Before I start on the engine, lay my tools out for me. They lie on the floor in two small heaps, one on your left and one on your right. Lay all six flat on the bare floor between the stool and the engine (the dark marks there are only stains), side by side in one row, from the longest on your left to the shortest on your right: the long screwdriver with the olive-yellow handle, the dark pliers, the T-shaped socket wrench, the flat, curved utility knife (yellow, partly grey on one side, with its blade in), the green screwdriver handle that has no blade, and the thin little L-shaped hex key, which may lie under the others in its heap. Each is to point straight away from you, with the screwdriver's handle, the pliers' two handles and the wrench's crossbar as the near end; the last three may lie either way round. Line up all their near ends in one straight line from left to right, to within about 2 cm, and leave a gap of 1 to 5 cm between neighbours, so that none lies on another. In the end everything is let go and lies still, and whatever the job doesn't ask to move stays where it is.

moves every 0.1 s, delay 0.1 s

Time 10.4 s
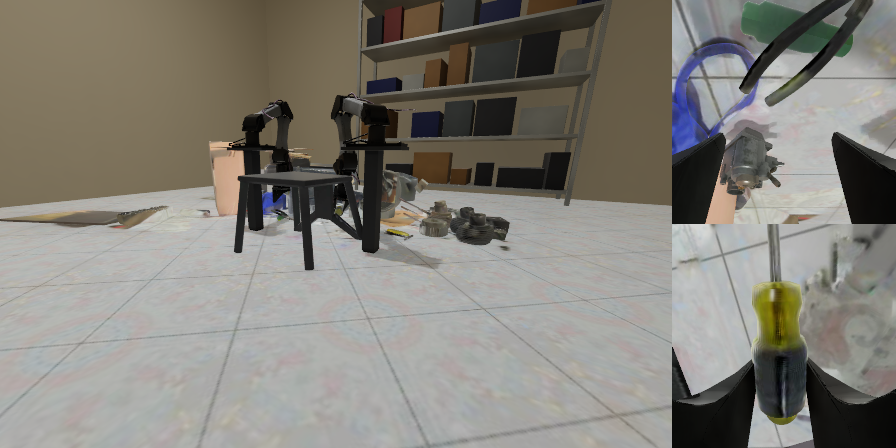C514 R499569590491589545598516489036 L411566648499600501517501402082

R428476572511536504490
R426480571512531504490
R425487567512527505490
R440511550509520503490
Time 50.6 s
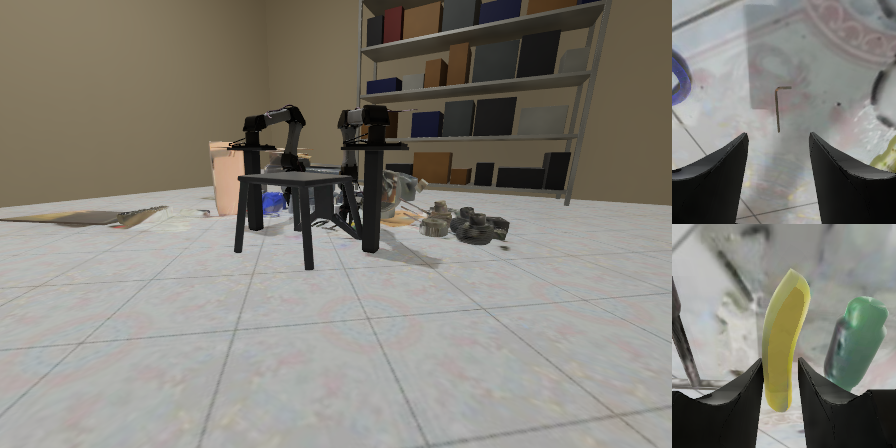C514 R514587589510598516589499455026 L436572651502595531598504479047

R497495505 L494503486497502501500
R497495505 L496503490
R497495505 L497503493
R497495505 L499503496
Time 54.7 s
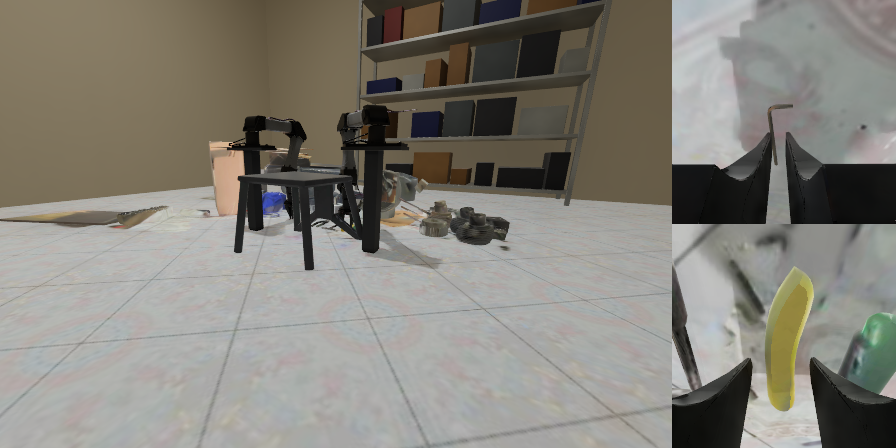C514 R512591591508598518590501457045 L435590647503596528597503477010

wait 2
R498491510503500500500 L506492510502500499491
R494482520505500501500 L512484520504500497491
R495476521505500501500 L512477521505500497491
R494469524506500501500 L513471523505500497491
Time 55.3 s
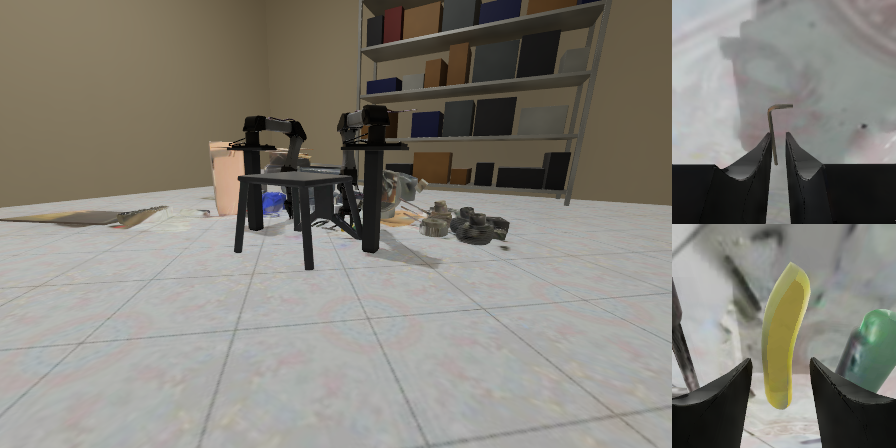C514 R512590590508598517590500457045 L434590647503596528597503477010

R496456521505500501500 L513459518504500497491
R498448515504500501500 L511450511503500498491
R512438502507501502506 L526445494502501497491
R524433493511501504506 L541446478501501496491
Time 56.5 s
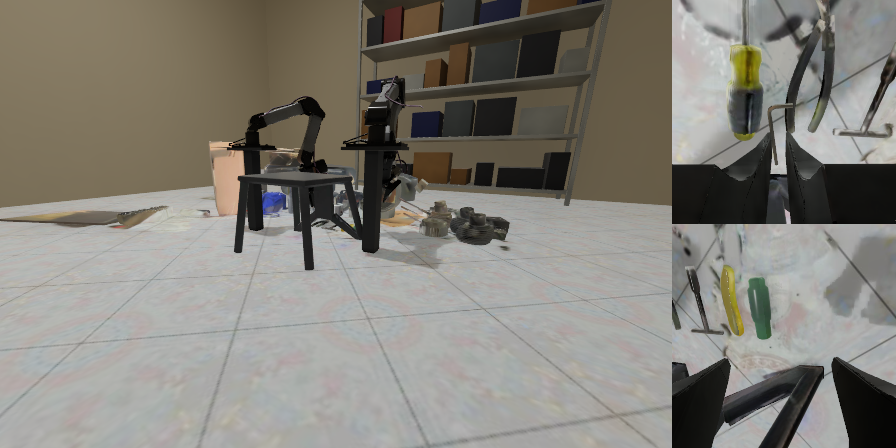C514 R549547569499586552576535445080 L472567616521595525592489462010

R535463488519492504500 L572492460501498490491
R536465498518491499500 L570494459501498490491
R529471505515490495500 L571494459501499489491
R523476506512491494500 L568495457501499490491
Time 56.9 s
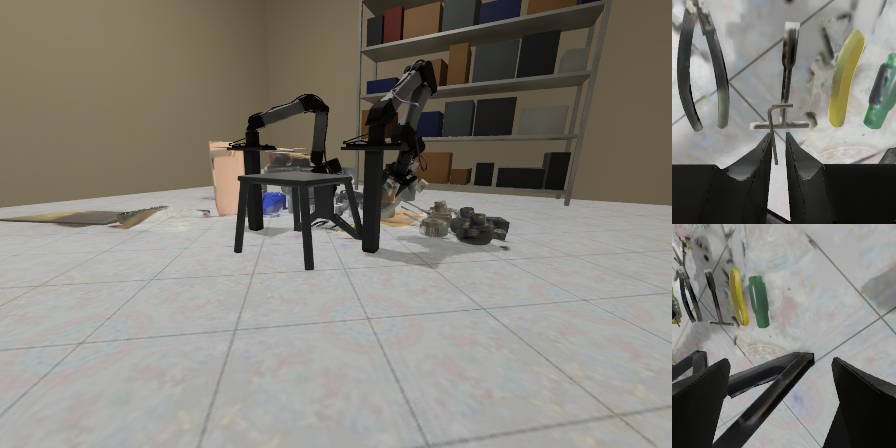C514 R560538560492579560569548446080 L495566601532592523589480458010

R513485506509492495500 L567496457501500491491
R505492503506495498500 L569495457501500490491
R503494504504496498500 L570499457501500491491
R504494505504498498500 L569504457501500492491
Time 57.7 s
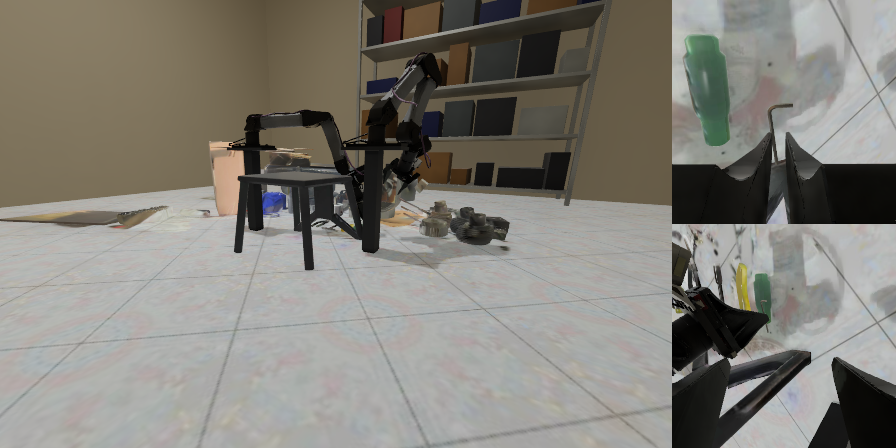C514 R561535559488576563573550453080 L534574573546587519582467454010

R507495506503499498500 L505528500502497499491
R507496505503500498500 L507516500502498498491
R505497504 L512499499502499497491
R502499502 L514489499502499496491
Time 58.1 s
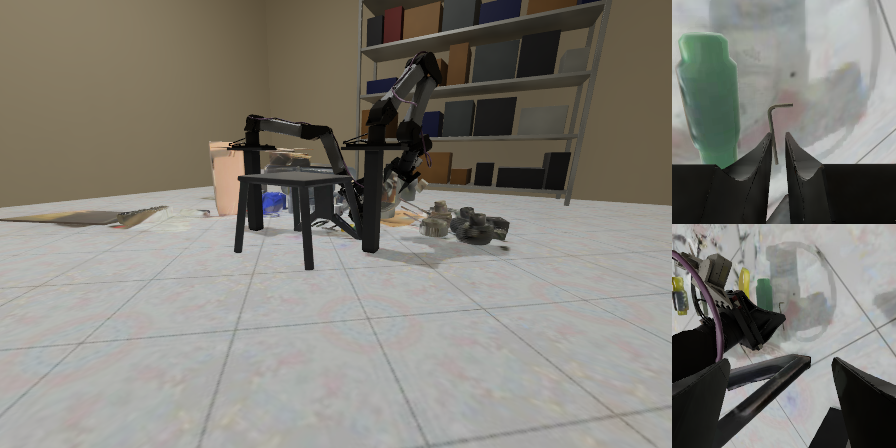C514 R562534560488575565573551455080 L533586572544587520584468455010

R502499501 L514487499502499496491
L513487499502499497491
L513488498502499497491
L513487498501499497491
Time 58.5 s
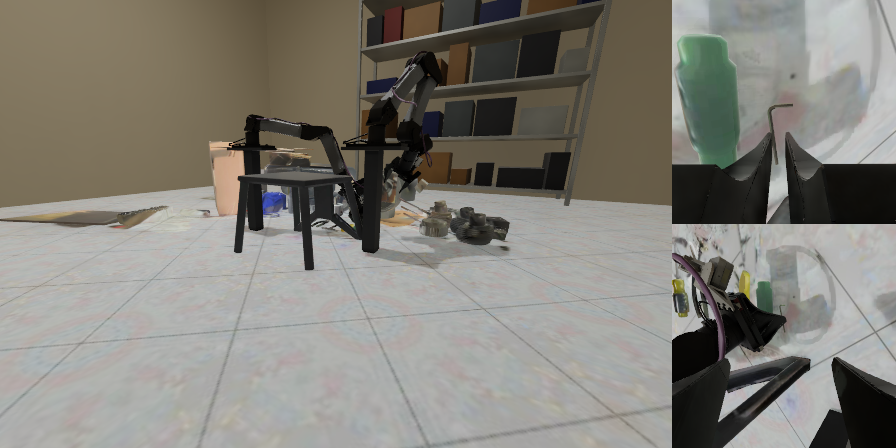C514 R562534560489574566574551455080 L533586573544587520584468455010

L513487498501499497491
L513488498501499497491
L513488498501500497491
L512488498501500497491
L510490498
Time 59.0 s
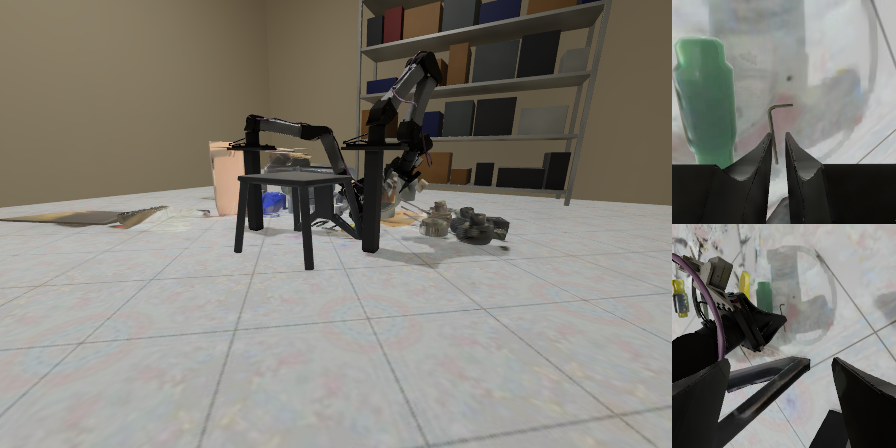C514 R562534560489574566574551455080 L534586573545587521584468456010

L509491498
L509491499
L507492499
L506493499
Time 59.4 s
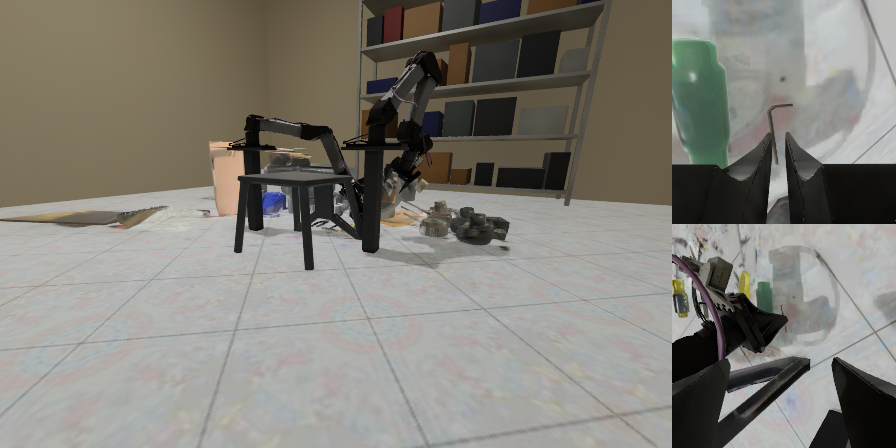C514 R562534560489574566574551455080 L535585572546586522583467455010

L505494500
L502497500
hold
L498502500
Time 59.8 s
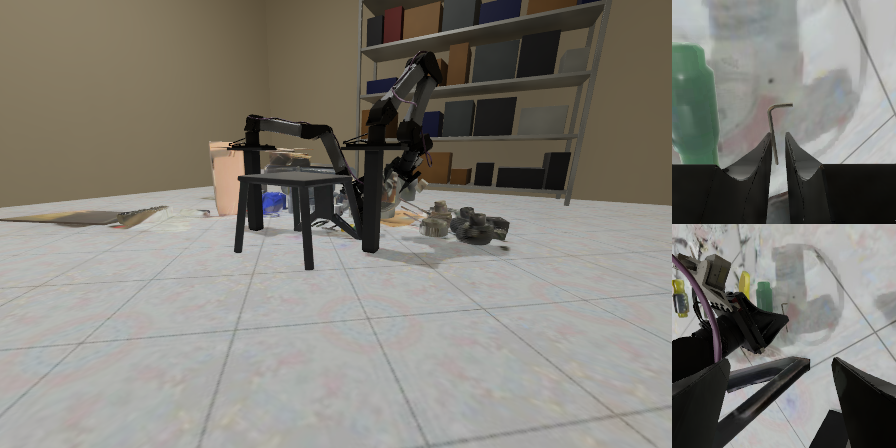C514 R562534560489574566574551455080 L536583572547586522583466455010

L498502500
L498502500
L498502500
L498502500
L498502500
L498502500
L498502500
L498501500
L498506500500501500492
L497511500500502500492
L497514500
L496517500
L491522501500502502492
L483527502501502504492
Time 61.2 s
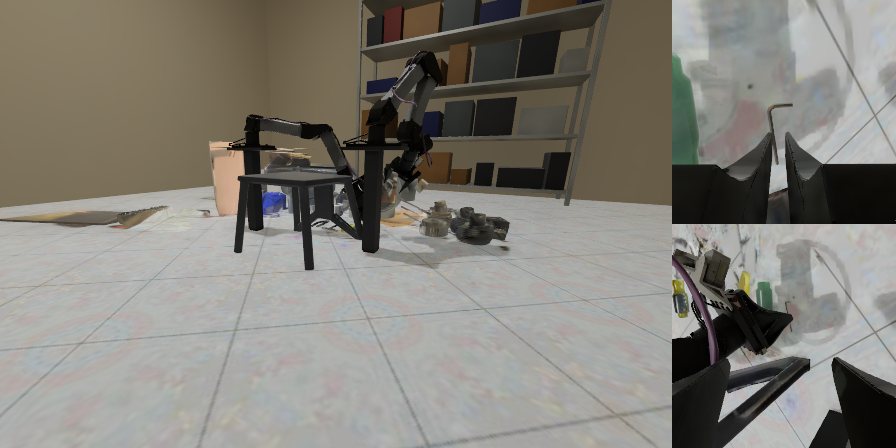C514 R563534560489574566574551455080 L541581571550584521581462456009

L479529503501502505492
L479527503501502505492
L482524502501502505492
L482523502501502505492
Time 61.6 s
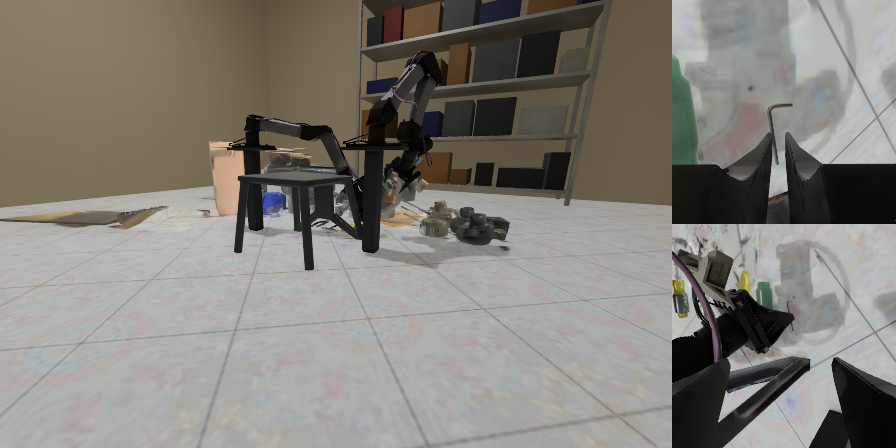C514 R563534560489574566574551455080 L540582572550584521581463456009

L482523502501502505492
L482521502501502505492
L488514501500501503492
L497504500
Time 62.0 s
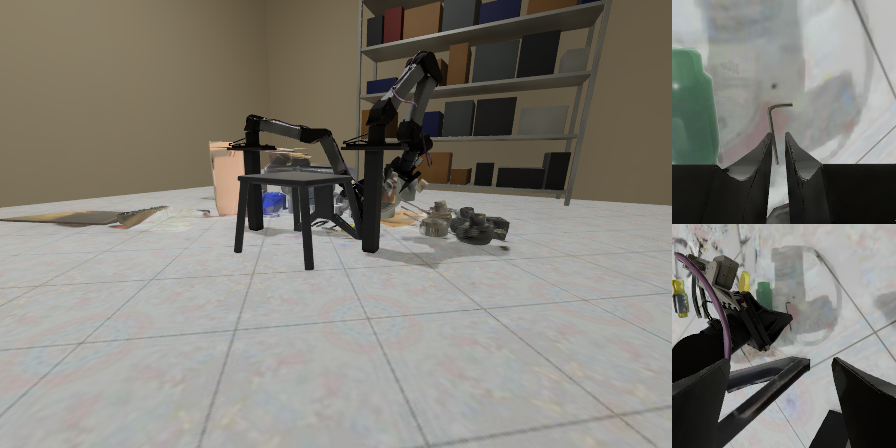C514 R563534560489574566574551455080 L536587572547585522582466454009

L503498499
L503497499
L503497499
L502498499
L503497499
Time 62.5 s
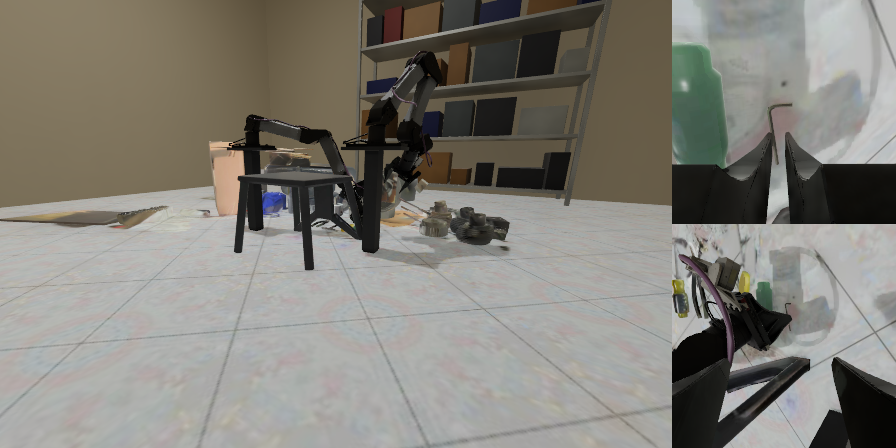C514 R563534560489574566574551455080 L535588572547586521582467454009

L503497499
L502498500
L502498500
L502498500
L502498500
L502498500
L502498500
L502498500
L502498500
L501498499
L502498499
L501498500
L501498500500500500516
L501499500500500500516
L501498500500500500513
hold
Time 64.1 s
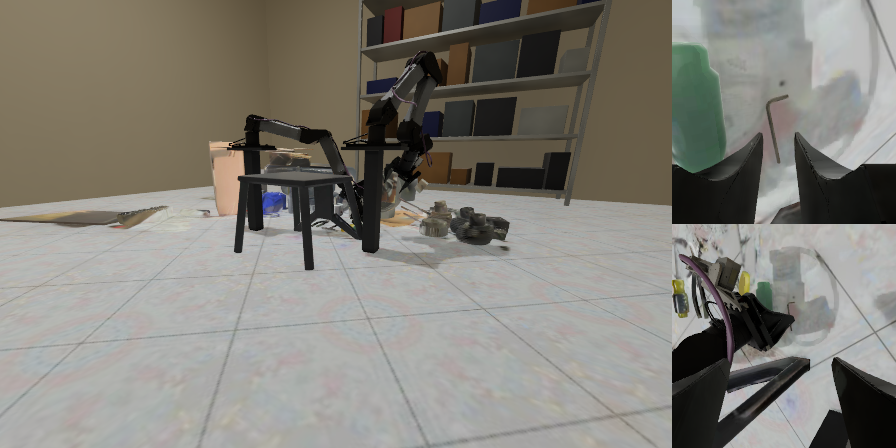C514 R563534560489574566574551455080 L535588572547586521582466454024

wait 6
L511486498500500497500
L522472497499500495500
L520470498499500495500
L515473498499500495500
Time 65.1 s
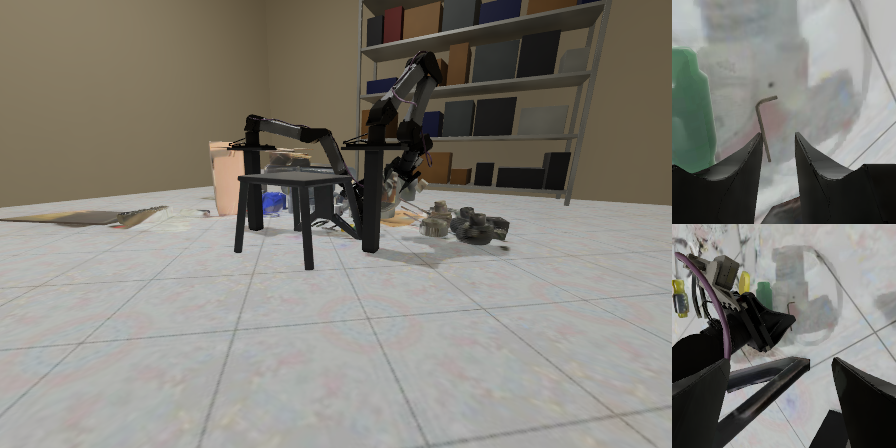C514 R563534560489574566574551455080 L538585571549585521581464454024

L506480499
L498487500
L491486502
L488481502500500502500
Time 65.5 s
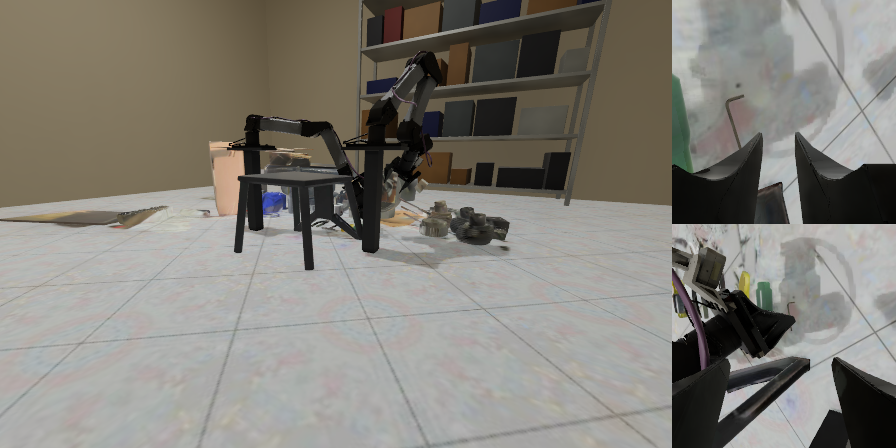C514 R563534560489574566574551455080 L541577571551583520580462454024

L482465508502500502507
L477453514503500502507
L466448525508499504523
L457449536512498505519
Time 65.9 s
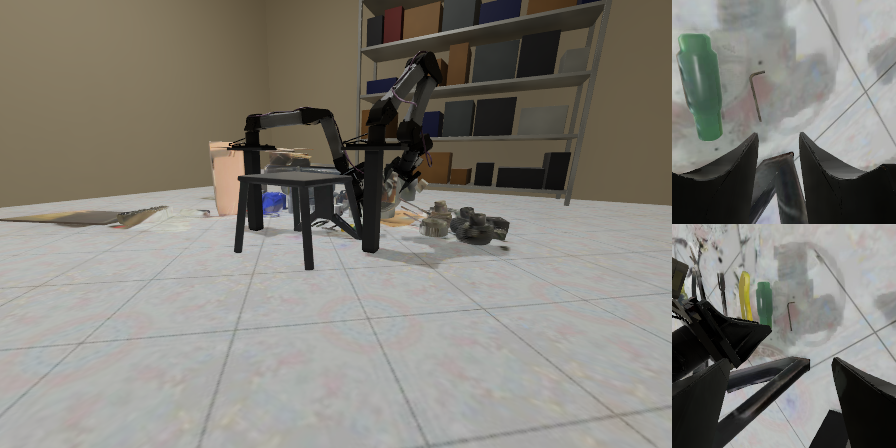C514 R563534560489574566574551455080 L533566572548585521581466453035

L447458547515496507530
L440466553517496509520
L437470555519496510521
L437470555519497510511
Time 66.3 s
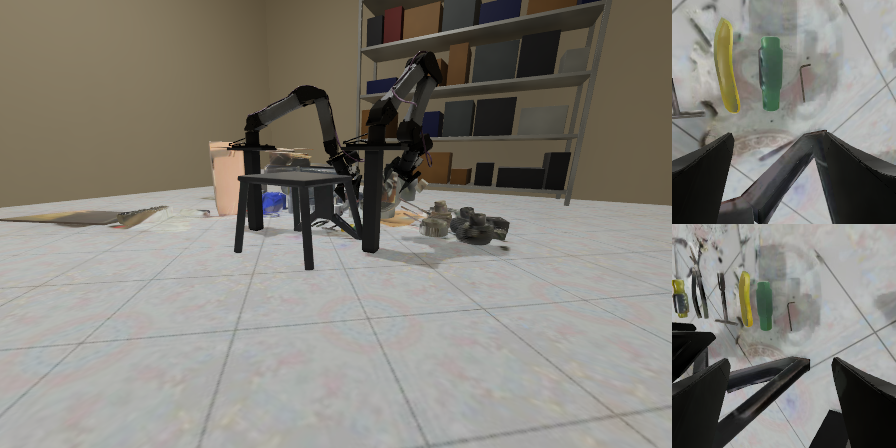C514 R563534560489574566574551455080 L515551583541586531584477451072

L442470551518498508506
L447472548517498507500
L455477541514499506500
L460482536511499505500
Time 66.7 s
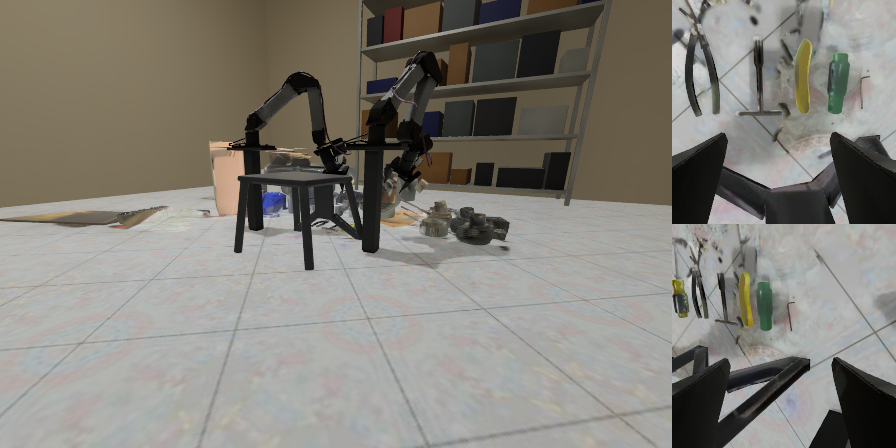C514 R563534560489574566574551455080 L497541596534583544587491451080

L470487529508499504500
L476491523507499503500
L481500516505500505500
L482507511504500507500
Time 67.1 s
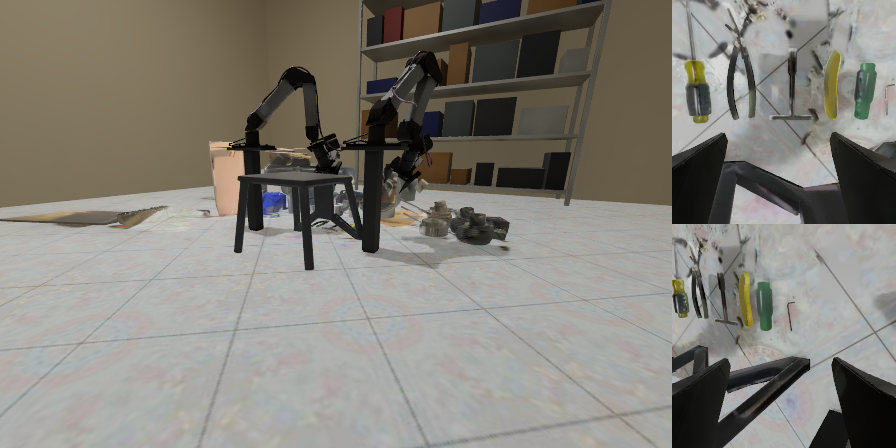C514 R563534560489574566574551455080 L489536602532582548587495450080

L486508509504499506500
L486507509503499506500
L488507509503499505500
L489506509503499504500
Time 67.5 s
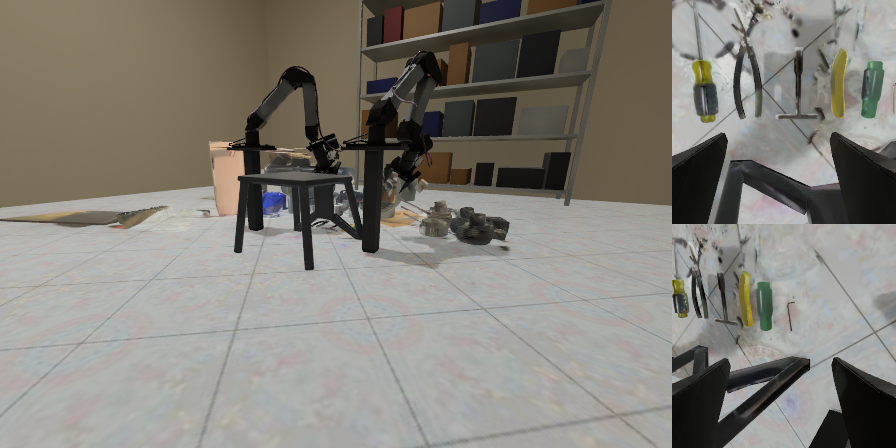C514 R563534560489574566574551455080 L488536603531582548586497450080

L489506509503499504500
L489506509503498504500
L490506507503498504500
L491506504502499503500
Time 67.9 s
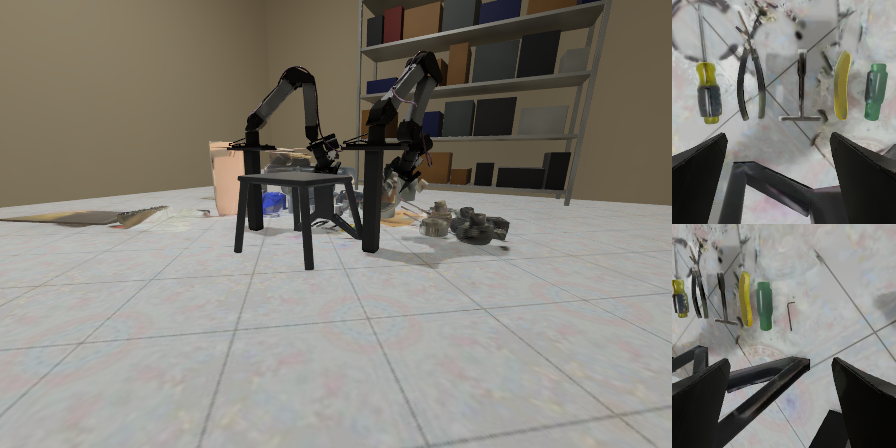C514 R563534560489574566574551455080 L488536604530582550587499450080

L493506502
L494506501
L496504501
L498502500
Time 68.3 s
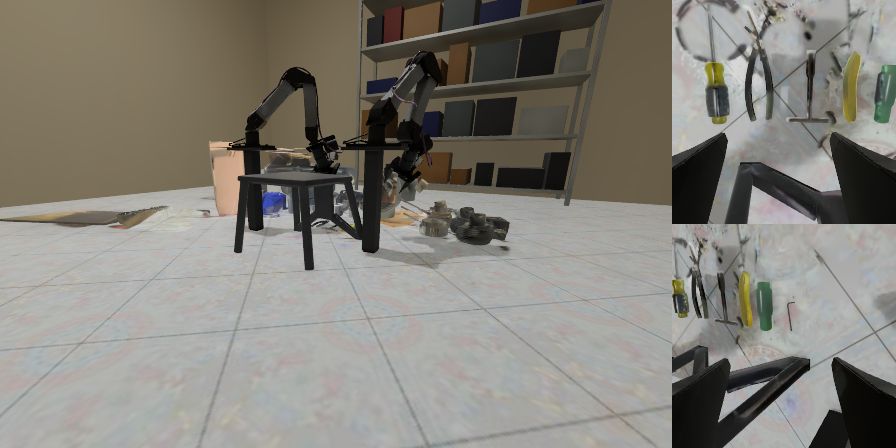C514 R563534560489574566574551455080 L486537605528582551587501451080

hold
hold
hold
hold
hold
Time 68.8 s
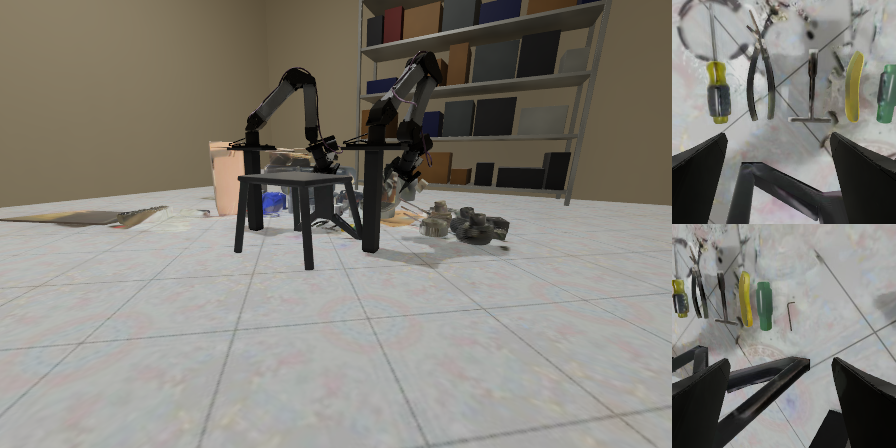C514 R563534560489574566574551455080 L486537605527582551587502451080

hold
hold
hold
hold
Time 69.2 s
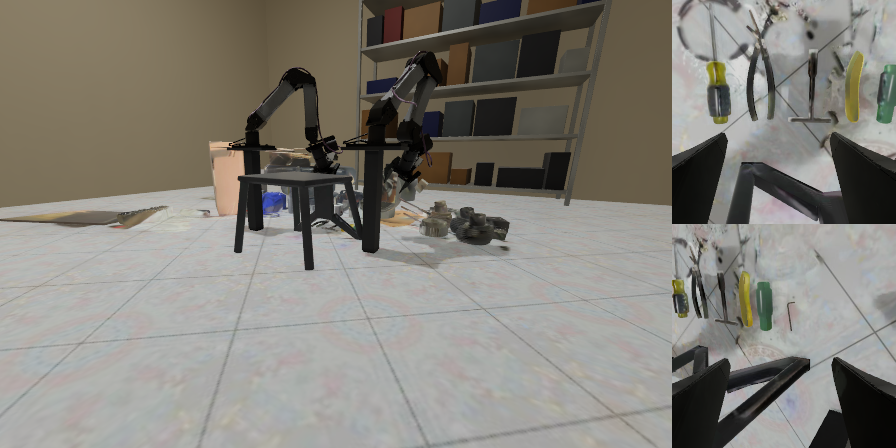C514 R563534560489574566574551455080 L486537605527582551587502451080

hold
hold
hold
hold
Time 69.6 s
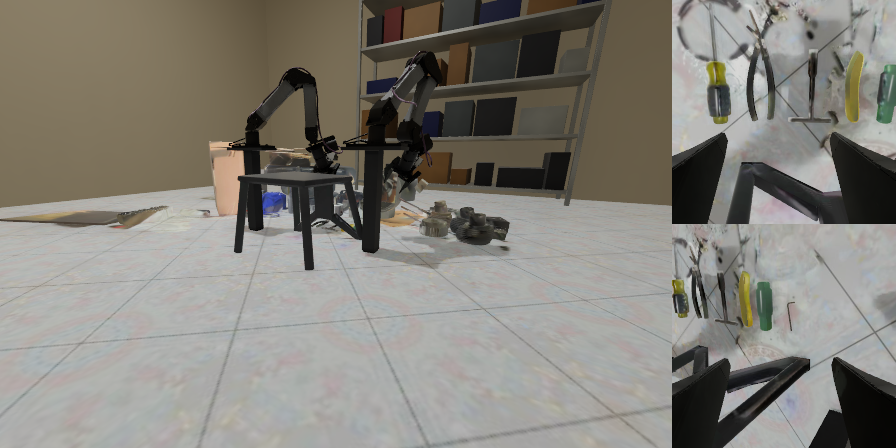C514 R563534560489574566574551455080 L486537605527582551587502451080

done
